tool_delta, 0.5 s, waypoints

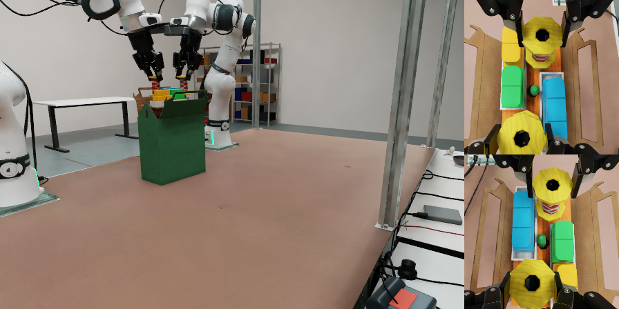R -280 12 1222, 22 92 32, 77 4 -64, 49. L -190 11 1297, -22 96 -19, -77 -5 63, 52. Camera 397, 0 24 97, 100 0 0

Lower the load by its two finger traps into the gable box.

R466502591501499500460 L471497595500501499460
